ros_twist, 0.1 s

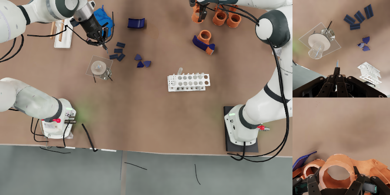R 612 -285 109, -7 0 -100, 99 11 -7, 77. L 302 238 259, -38 -35 -86, 70 -71 -2, 1. Camera -185 8 1154, 25 1 -97, 3 -100 -1

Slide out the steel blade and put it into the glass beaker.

right_twist: {linear: {x: 0.051, y: -0.047, z: -0.008}, angular: {x: -0.01, y: 0.00, z: -0.18}}
right_gripper: {position: 0.039}
left_twist: {linear: {x: -0.054, y: 0.048, z: 0.002}, angular: {x: -0.04, y: 0.07, z: -0.26}}
left_gripper: {position: 0.000}
